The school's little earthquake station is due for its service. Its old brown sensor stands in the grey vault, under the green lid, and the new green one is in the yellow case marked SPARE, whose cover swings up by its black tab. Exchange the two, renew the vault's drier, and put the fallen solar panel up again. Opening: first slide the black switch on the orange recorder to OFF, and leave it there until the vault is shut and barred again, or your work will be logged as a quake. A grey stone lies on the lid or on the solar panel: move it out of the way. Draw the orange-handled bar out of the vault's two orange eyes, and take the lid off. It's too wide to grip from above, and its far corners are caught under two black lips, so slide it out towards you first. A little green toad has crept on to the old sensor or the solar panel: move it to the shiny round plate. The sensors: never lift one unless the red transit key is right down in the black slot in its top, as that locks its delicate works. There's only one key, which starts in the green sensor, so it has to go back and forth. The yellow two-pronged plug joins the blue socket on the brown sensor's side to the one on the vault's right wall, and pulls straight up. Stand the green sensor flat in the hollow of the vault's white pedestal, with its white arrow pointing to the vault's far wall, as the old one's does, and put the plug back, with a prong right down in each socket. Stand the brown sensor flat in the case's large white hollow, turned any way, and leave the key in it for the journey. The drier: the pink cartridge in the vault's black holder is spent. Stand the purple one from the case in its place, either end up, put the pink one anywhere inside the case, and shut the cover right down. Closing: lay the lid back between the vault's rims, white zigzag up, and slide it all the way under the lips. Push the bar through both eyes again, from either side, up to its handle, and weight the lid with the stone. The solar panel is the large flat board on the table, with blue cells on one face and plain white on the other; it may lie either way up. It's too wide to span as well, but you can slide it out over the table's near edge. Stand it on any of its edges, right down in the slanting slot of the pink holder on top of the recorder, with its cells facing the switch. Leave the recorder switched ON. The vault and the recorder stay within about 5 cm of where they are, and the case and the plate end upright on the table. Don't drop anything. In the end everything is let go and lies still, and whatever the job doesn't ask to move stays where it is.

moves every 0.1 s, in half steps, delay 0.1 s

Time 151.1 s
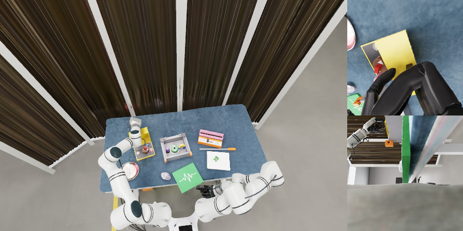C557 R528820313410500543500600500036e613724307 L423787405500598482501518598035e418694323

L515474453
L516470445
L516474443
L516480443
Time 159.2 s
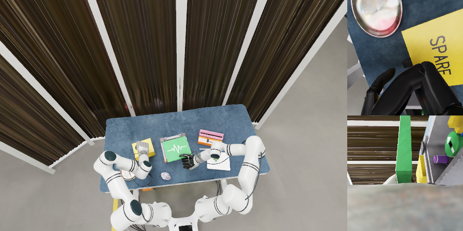C557 R498789358420501559500600499008e589703334 L437794365500598482501518598036e413699320

R493530509502502500496
R493522509
R493518505
R495514506
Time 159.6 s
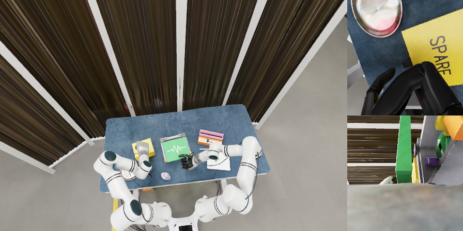C557 R497794359420501560501600499008e588707335 L437794365500598482501518598036e413699320

R495512506
R495510508502502502496
R495510508
R495510506
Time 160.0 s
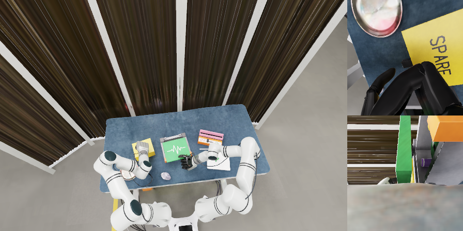C557 R497797359421501561500600499008e587709335 L437794365500598482501518598036e413699320

R498504504
R498500504
R498496504
R498496504
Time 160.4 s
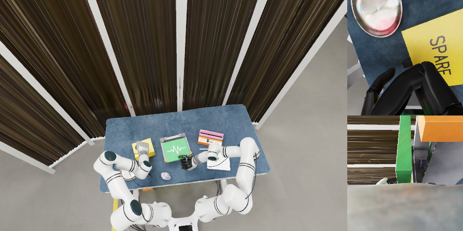C557 R497797359421500561500600499008e587710335 L437794365500598482501518598036e413699320

R498496504
R498496504
R498496504
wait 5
R504510500
R506518501504500500496
R506524497
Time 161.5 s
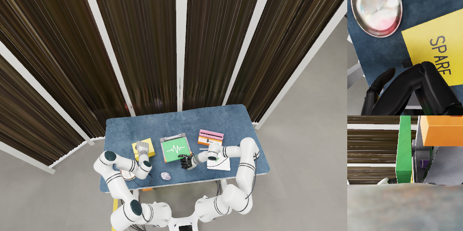C557 R497798361421498561499600502008e587711335 L437794365500598482501518598036e413699320

R503520492
R501516494
R500514496
R500514496
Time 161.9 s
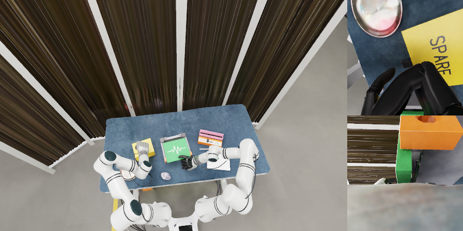C557 R497801360421498561499600502008e587714335 L437794365500598482501518598036e413699320

R500514496
R500516496
R500512496
R500506496
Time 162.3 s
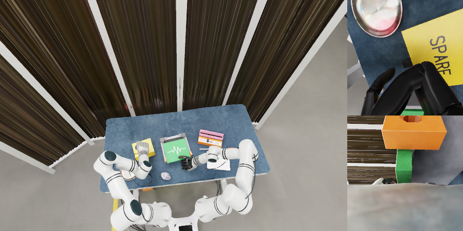C557 R497803360421498561499600502008e587715335 L437794365500598482501518598036e413699320

R498504496
R500504496
R500502496
R500502496
R500502496
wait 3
R500500500500500500521
R500500500500500500521
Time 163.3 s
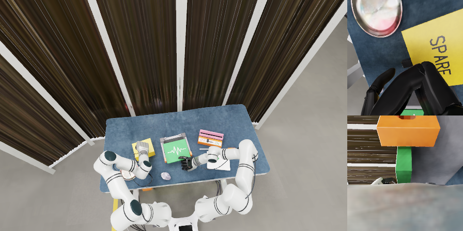C557 R497803360421498561499600502009e587716335 L437794365500598482501518598036e413699320

R500500500500500500511
hold
hold
hold
